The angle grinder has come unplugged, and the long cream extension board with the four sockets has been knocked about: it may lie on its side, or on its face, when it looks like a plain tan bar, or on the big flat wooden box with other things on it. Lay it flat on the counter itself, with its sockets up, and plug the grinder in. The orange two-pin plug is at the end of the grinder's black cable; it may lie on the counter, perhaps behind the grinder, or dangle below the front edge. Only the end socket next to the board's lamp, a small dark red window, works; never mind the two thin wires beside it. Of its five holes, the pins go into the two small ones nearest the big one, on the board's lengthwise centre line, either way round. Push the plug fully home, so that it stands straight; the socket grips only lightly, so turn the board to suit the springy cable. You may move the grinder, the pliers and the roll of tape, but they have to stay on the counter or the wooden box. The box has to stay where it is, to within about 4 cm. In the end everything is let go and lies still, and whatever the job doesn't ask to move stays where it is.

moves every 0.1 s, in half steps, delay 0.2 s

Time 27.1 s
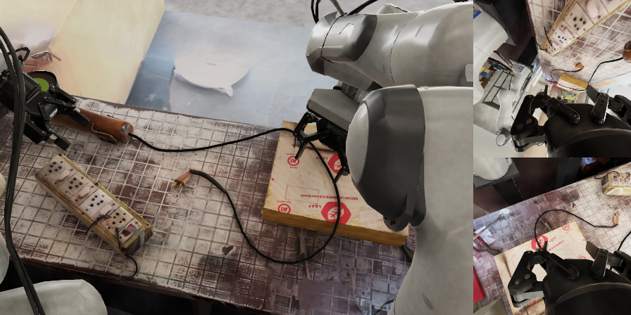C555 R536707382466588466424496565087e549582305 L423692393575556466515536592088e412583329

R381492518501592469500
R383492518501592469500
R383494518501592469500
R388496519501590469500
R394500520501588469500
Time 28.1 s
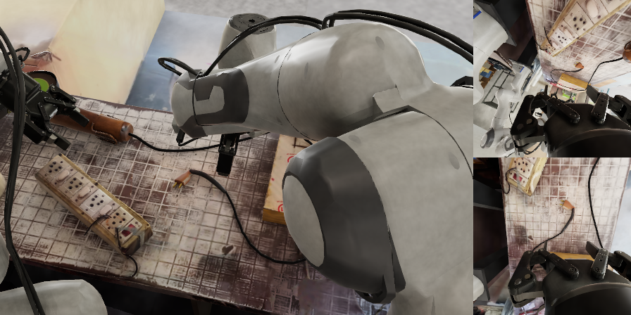C555 R492706390489599498521504598087e534578297 L423692393575556466515536592088e412583329

R450578542498544486500
R473558536499528492500
R495532531497518496500
R506514525497512496500
R505504519500510498500
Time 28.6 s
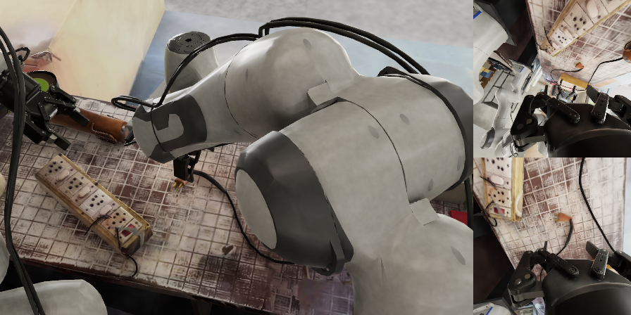C555 R480717393499600500547501588087e525584305 L423692393575556466515536592088e412583329

R504504514498508498500
R501506508498506498500
R500508502
R500508498
R501504496
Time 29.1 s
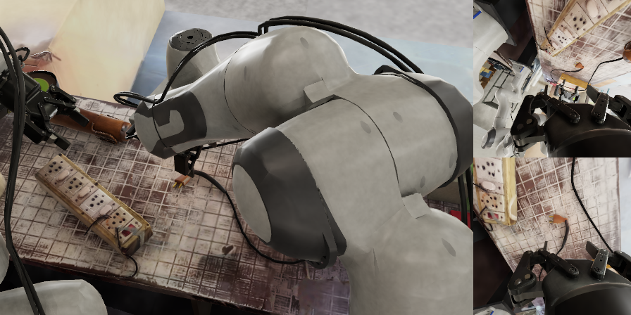C555 R480717396499600501551500586087e525586307 L423692393575556466515536592088e412583329

hold
R502496498
R502496498
R502496498
hold
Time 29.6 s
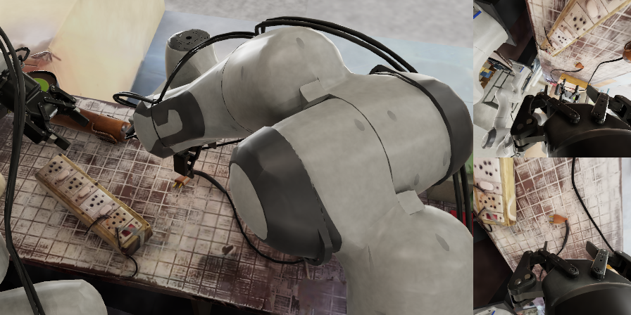C555 R480718396500600500551500586087e524586308 L423692393575556466515536592088e412583329

hold
hold
hold
hold
hold
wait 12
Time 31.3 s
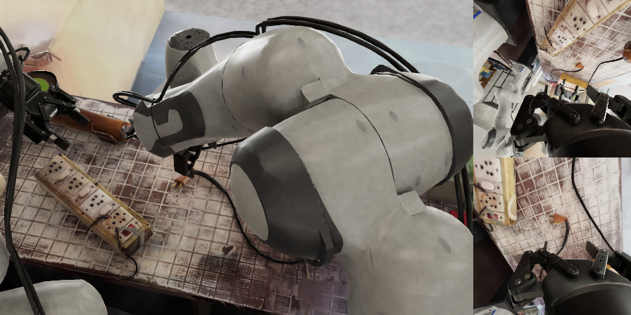C555 R480718396500600500551500586087e524586308 L423692393575556466515536592088e412583329

hold
R512524502508510511460
R525546502517520522460
R533566503523528533460
R539576502526532537462
R531572503521526529472
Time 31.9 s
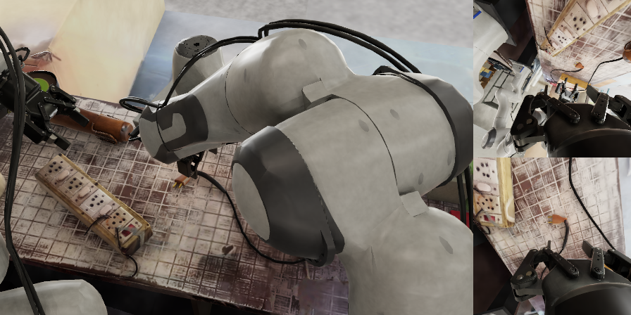C555 R482721396495600504555500583069e525586308 L423692393575556466515536592088e412583329

R518568509516518522482
R498564516510510513492
R485562522507506509500
R480554525505504507500
R480546525505504507500
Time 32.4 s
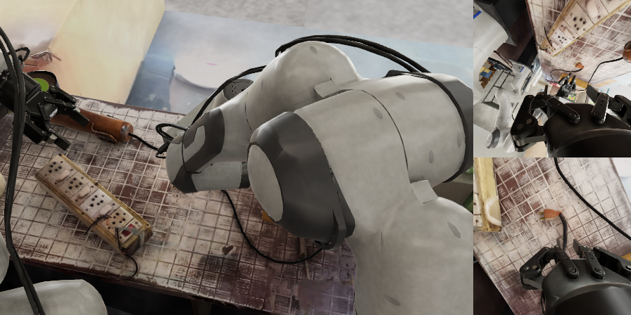C555 R488733395483598514565500576036e528588312 L423692393575556466515536592088e412583329

R482534527505504505500
R486522528503504506500
R488516526503502506464
R488512524503502506464
R489512522503502506467
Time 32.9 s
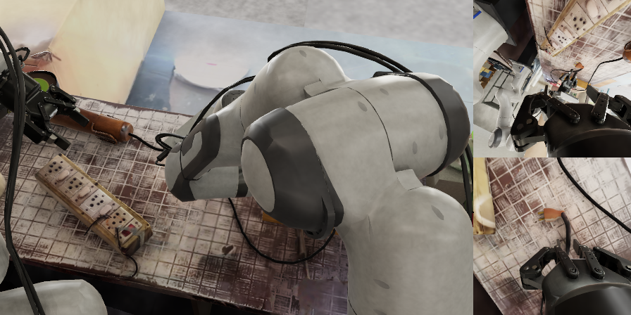C555 R486738395483597515566500575034e527591315 L423692393575556466515536592088e412583329

R491514520503502506477
R493514519503502506487
R494512515503502504489
R497510509502502502489
R497510507502500500489
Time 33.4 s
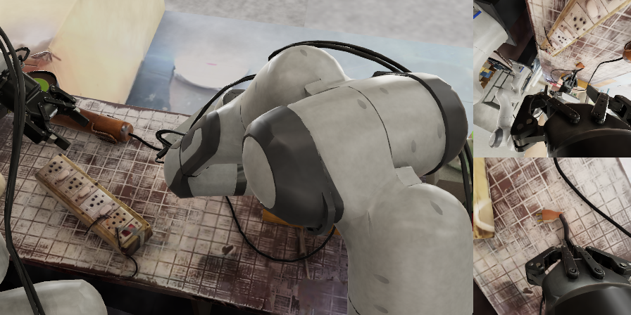C555 R485738397481597516566501575011e527592316 L423692393575556466515536592088e412583329

R498510502
R498510502
R498510502
R498510502
R498510502
R498510502
R498510502
R498510502
R498470502
R498428502
R496390499504494497490
R496360488505486495490
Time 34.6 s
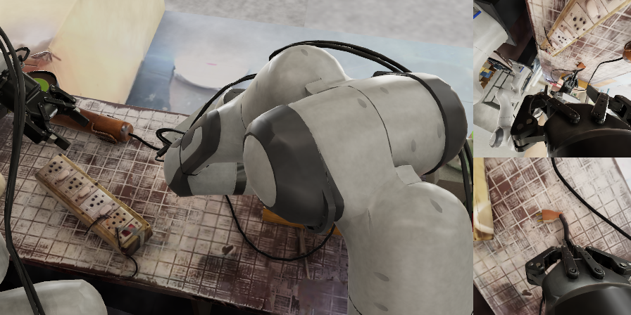C555 R485738399480597517566500575011e527592316 L423692393575556466515536592088e412583329

R492360473512470488490
R492372461517458481490
R490394447526444474490
R487408441532434469490
R485414442536428468490 L543502493486518502462
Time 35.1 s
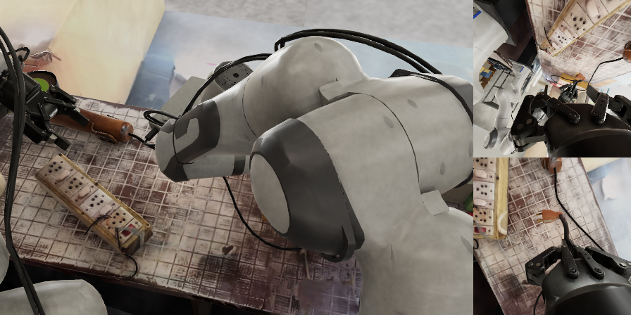C555 R481718402480595524555490583011e529584306 L423692393575556466515536592088e413584329

R484414446540424470490 L585504485472534504462
R484414450542424471490 L622508479460550506465
R485412452542422471490 L637514481451558510476
R485412452542422471490 L633518486447560512486
R483412452542422471490 L624520489448560514495
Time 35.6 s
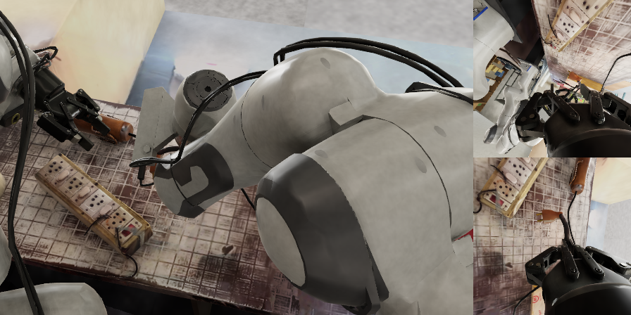C555 R474705397483591538507463592011e529578295 L436691390570552451528544586060e416585332

R492434459531446481490 L573518499459542512500
R503456467519470489490 L528514508473526510500
R510474472508490497490 L490508514485512508500
R507482479 L472498512489504508500
R507486479 L471494510493502507500
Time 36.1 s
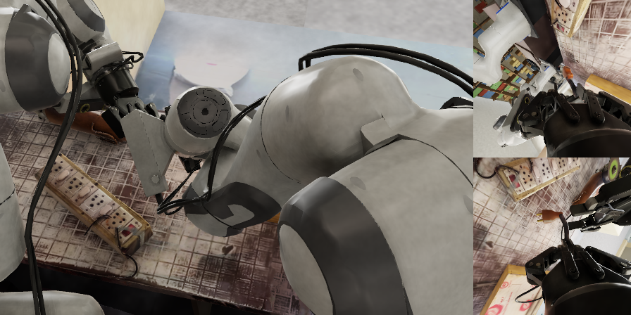C555 R470694393479585549467447578011e533575288 L458694386550540423548561563050e424595345

R507486481 L477494508493502507500
R507486483 L485498506495502505500
R506488487 L493502505
R505492491 L500504502
R503498495 L502504502
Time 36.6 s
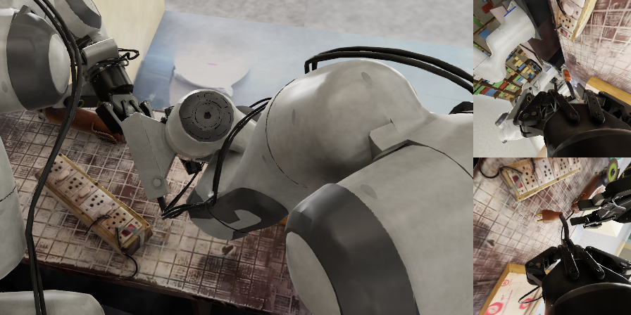C555 R470693391478584550467446577011e534574286 L455693388548539421547564561050e424597347

hold
R498504502
R499504504 L504498497
R499504504 L504498497
R499504504 L502498498
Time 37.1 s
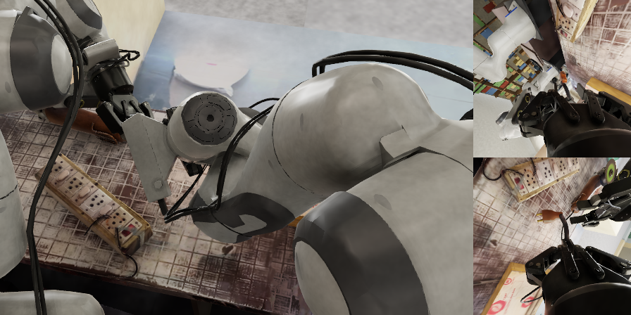C555 R471692390478584550468445577011e535573284 L454694388547538421547565560050e423599348

R499504504
R499504504
R499504504
R499504504
R499504504
R499504504
R499502506
R499500506
R499500504
hold
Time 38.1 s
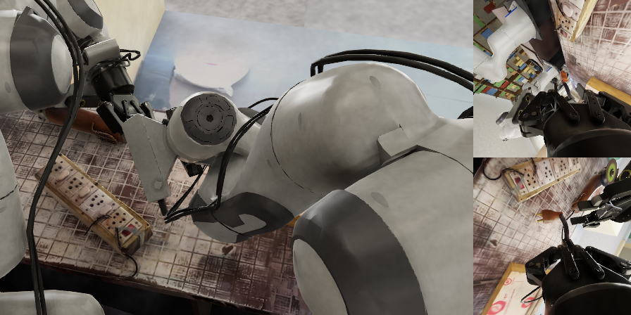C555 R471692390478584550467446577011e535573285 L455693388547539421547565560050e423598348

hold
hold
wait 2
L504514483502500502490
L508526471505500503490
L514534459507500503493
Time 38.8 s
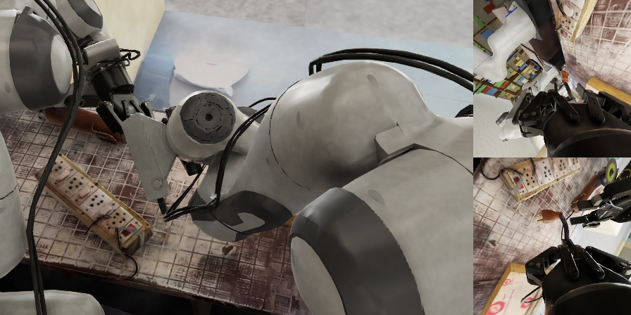C555 R471692391478584550467446577011e534573285 L454693388547539421547565560049e424598348

L521534454507502503500
L525530452506502501500
L527528451506502499500
L524522458506502497500
L519518467506502497500
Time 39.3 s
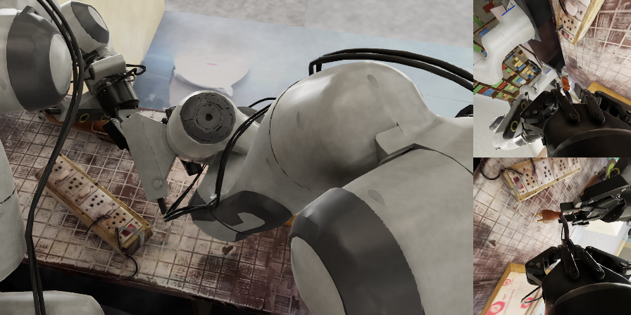C555 R471692391478584550467446577011e534573285 L457698381546540421545566560040e425595345

L513512480506500497500
L509506491506500497500
L506504499505500495460
L505502503505500495460
L505504505505500495463
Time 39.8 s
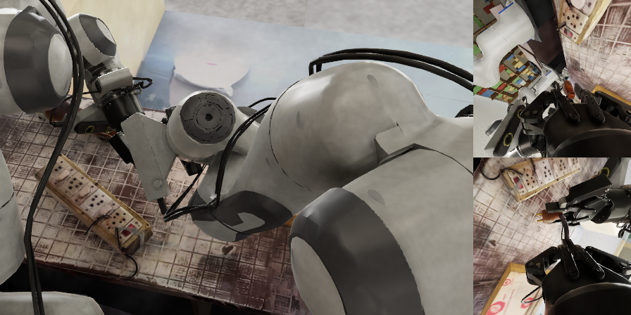C555 R471692391478584550467446577011e534573285 L460701375545541421544567560038e426593343

L505504505505500495473
L504500501503500495481
L504500501501500496482
L504500501502498498482
L504500501
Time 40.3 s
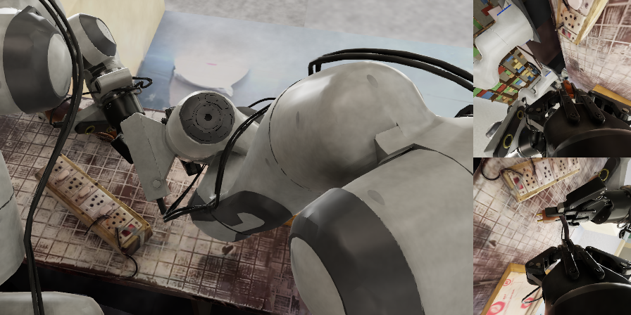C555 R470692390478584550467446577011e534573285 L460701376545542421546565561019e426593343

hold
hold
hold
hold
hold
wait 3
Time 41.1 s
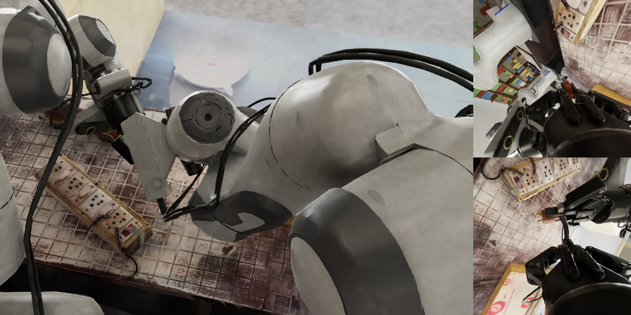C555 R471692391478584550468446578011e534573285 L460701376546542422546564562019e426592342

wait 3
R500498498500498500529
R500498498500498500529
R500498498500498500528
R500498498500500500519 L496500499
R500500498500500500510 L496500499
L496500499
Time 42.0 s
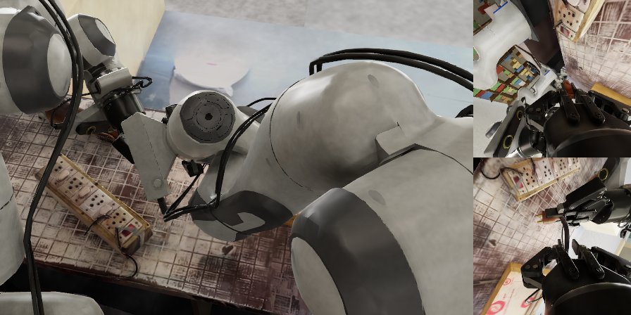C555 R471692391478584550467446577034e534573285 L461701376547542422546564562018e426592342

L496500499
L498500498
hold
hold
L498500498
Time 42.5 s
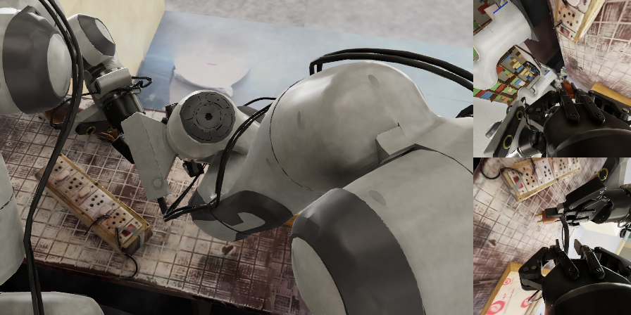C555 R471692391478584550467446577040e535573284 L460701376547542422546564562018e426592342

L496500499
L496500499
hold
R507468483
R515438465
R520434473490500502500 L475502482514520502490
R521446477484500502500 L477502481514520502490
R519456489469500509500 L461502470529536502490
R513478516448500516500 L449506459543548502490
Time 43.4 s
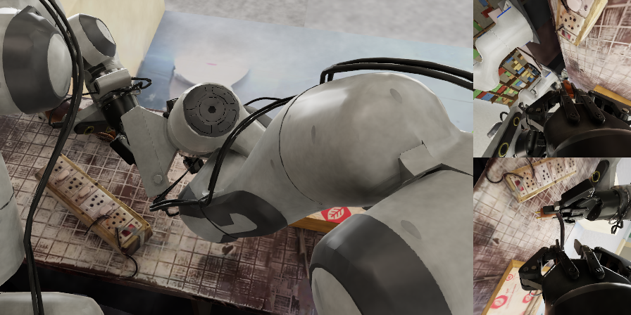C555 R472686389478584549469446578040e537572280 L458701375543543421547564561018e427591341

R509490545432500521500 L437510447553562502490
R492512568423498526500 L434506439557566499490
R477532587421498528500 L431504434557570499490
R463570591429498523500 L429504430557570499490
R457606592434498518500 L426504428557572499490
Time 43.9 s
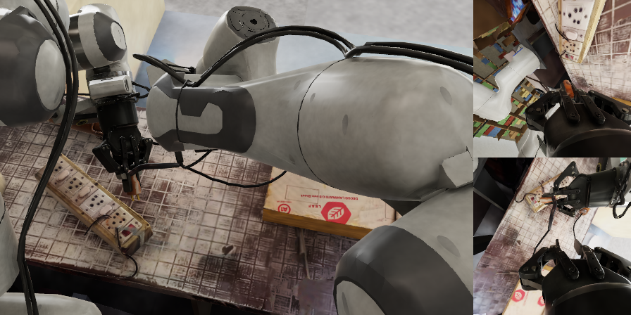C555 R477682388467593516476476594040e539572280 L447703369515563424563553557018e429583329

R452640584437500514500 L433508433559564499490
R449658579438500516500 L438512439561558501490
R446666573438500516500 L459516458555534502490
R446666571438500518500 L478520475551514500490
R459624561457500513500 L498526498546494499490
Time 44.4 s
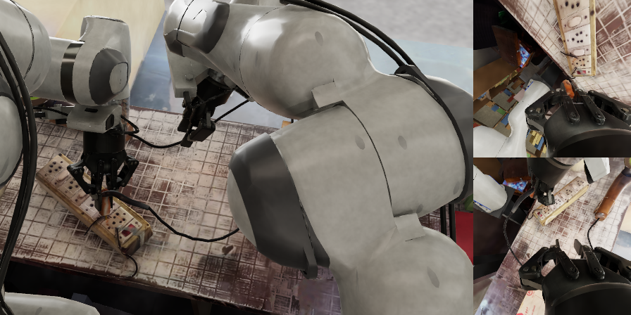C555 R471697397454586477478514597040e524585305 L434705361487585449581539545018e430572303

R471582551475500508500 L506532515547478501490
R481540537486500504500 L512536526545466501490
R484508525494500501500 L515538530545460501490
R487498520 L517538530542460500490
R492502515496504499500 L517536530540460500490
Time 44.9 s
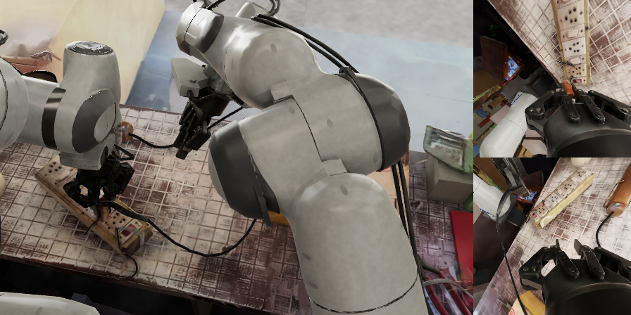C555 R467715403449576459475533591040e518606326 L433710362488596475576525560018e428570287

R496512511496504499500 L514542522532468499490
R501518506 L511546519526474498490
R500518502 L506544511516484500490
R500510502 L501540508508492501490
L499530508
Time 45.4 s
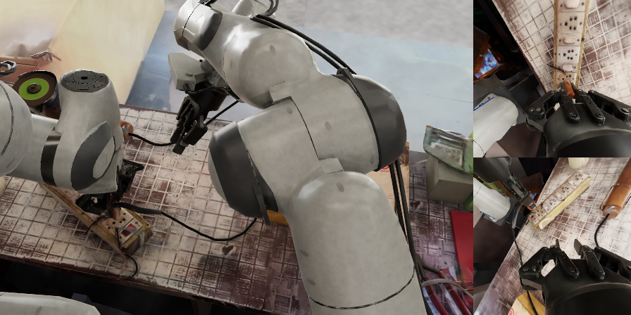C555 R465715405449575459476534591040e518608327 L436717366492599494562510578018e429570286

R498494500 L500520510
R498492498 L500514510
R500494498 L500510510
R501496496 L500508510
R501496496 L500508510
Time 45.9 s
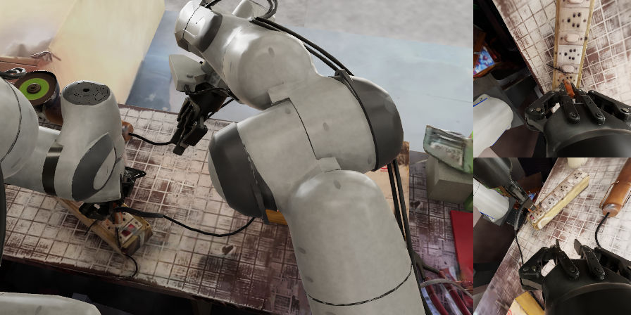C555 R465716405449575458477534591040e518609328 L436720365492600495560509580018e429570289

R501496496 L499508508
R501496496 L501506506
R501496496 L501502504
R501496496 L501500504
R501496496 L501498504
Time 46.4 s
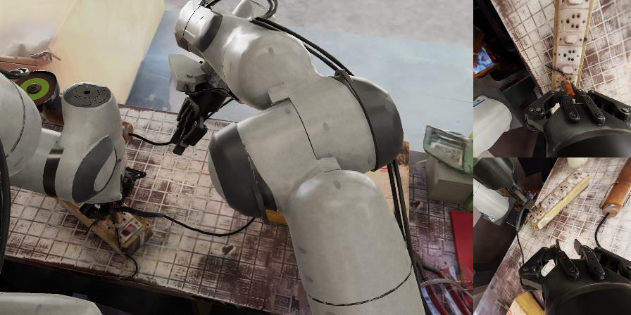C555 R465716405449575459477534591040e518609328 L436721366492600496560508580018e430570291

R501498496 L501498504
R501498494
R501500496
hold
hold
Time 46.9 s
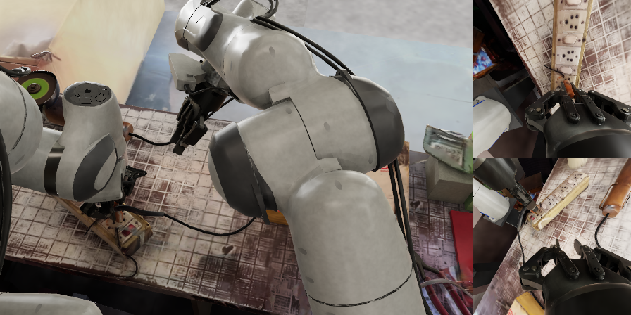C555 R465715405448575459477534591040e518609328 L436721367492600496560508580018e430570291

hold
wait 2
L498504498504502501490
L495508497507504503490
L497508496507502503490
L497508494
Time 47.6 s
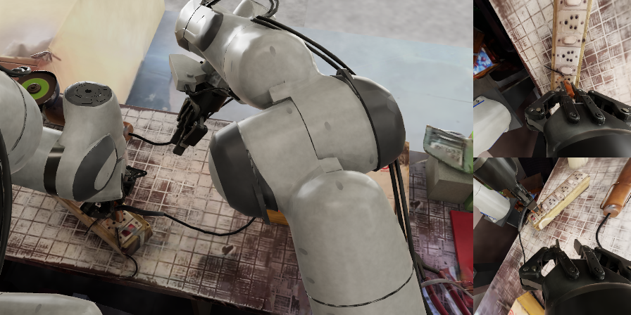C555 R465715404448575458477535591040e518608327 L436721367491600497560508579018e430570291

L499506494
L499504494
L499504494
L499502494
L499502494
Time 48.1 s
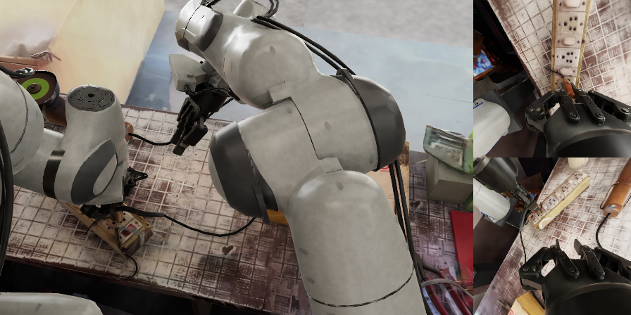C555 R465715404448575458477535591040e518608327 L436722367490599498560508579018e430570292

L499500496
hold
hold
hold
hold
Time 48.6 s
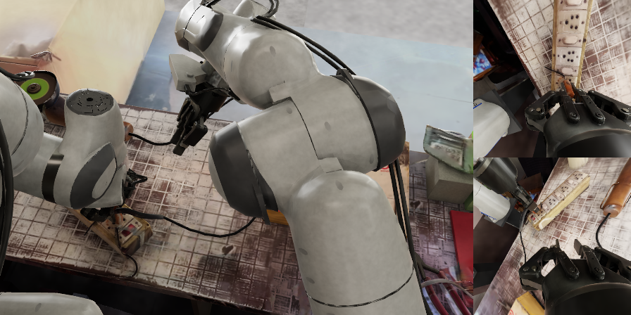C555 R465715405448575458477535591040e518608327 L436723367490600499561507579018e430570292

hold
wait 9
L500506500
L500512500
L500518500
L500522500
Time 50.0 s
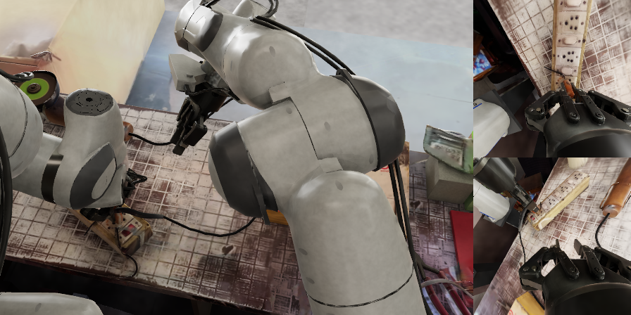C555 R465715405448575459477534591040e518608327 L436722367490600499561506579018e430570291

L502526502
L503530504
L503532504
L502534502
L502536500
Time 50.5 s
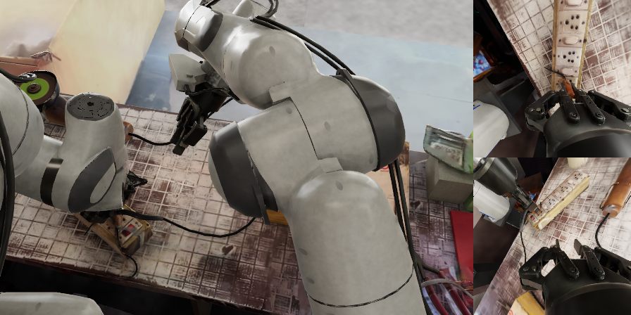C555 R465715405448575459477534591040e518608327 L436724367489599501561506579018e430570293

L502536500
L502542500
L502546498
L504550497495498497490
L504558497495498495490
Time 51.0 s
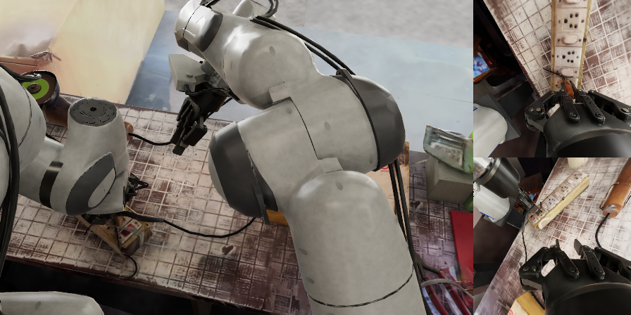C555 R465715405448575459477534591040e518608327 L435726367489599502562506579018e430570296

L503566495493498495490
L505574493493496493490
L500500500500500500490
L500500500500500500490
hold
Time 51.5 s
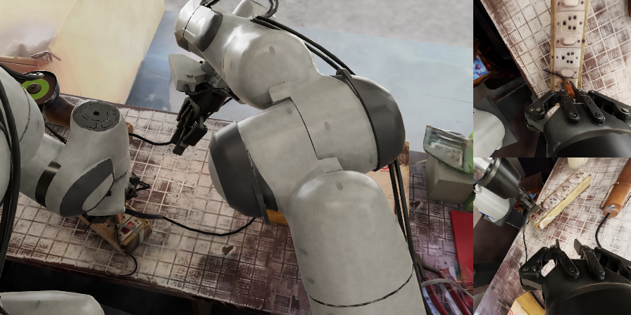C555 R465715405448575459477534591040e518608327 L435726368487599505562504578018e430571297

hold
L500502500500500500527
L500502500500500500527
L500502500500500500527
L500502500500500500518
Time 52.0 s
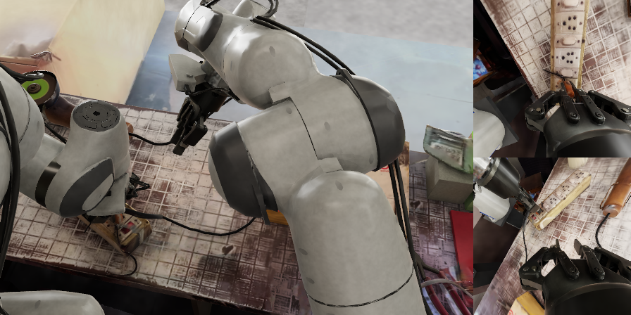C555 R465715405448575459477534591040e518608327 L435726369487599505562504578023e430571296

L500502500500500500509
hold
hold
hold
hold
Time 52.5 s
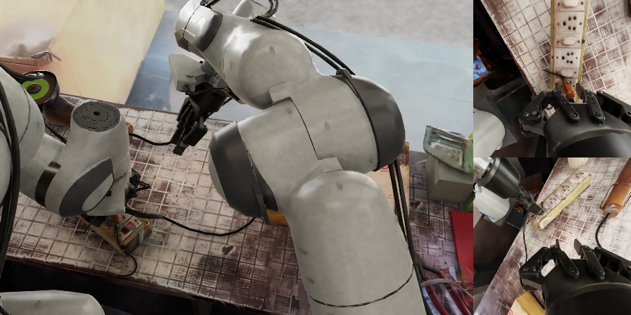C555 R465715405448575459477534591040e518608327 L435726369486599505562504578046e430571296

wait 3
L500470500
L500440500
L502392500
L502350498
L506372497
L509408495502506498500
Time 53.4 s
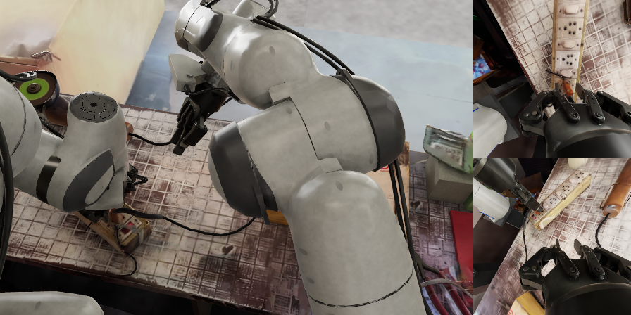C555 R465715405448575459477534591040e518608327 L434720369486599504560505580046e430570289

L510454488499506494500
L512486484495506495500
L512498484493506493500
L512500486493506493500
L511498490495504495500
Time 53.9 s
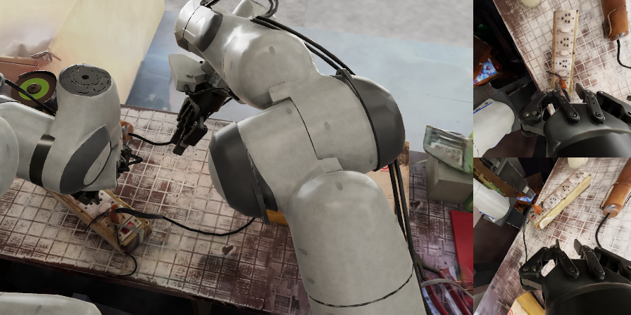C555 R465715405449575459477534591040e518608327 L433706370484598507560504580046e429571272

L507496495
L504494499
L500494502
L498496502
hold
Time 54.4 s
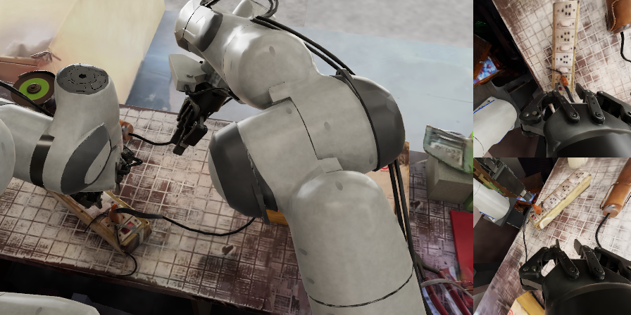C555 R465715405449575459477534591040e518608327 L435706368487599505562504578046e428571271

hold
hold
hold
hold
hold
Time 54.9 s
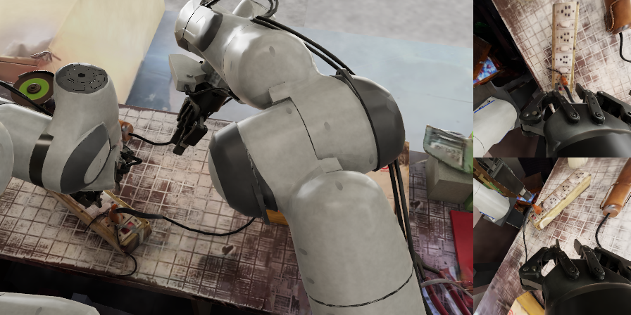C555 R465715405449575459477534591040e518608327 L435706368487599505562504578046e428571271

hold
hold
hold
hold
hold
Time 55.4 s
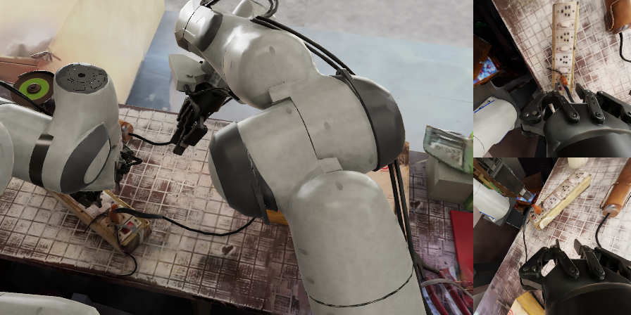C555 R465715405449575459477534591040e518608327 L435706368487599505562504578046e428571271

hold
hold
hold
hold
hold
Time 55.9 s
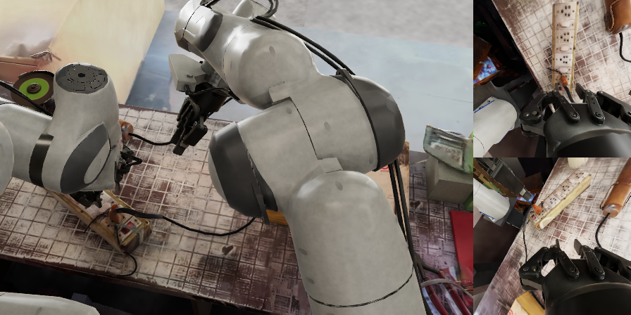C555 R465715405449575459477534591040e518608327 L435706368487599505562504578046e428571271

done
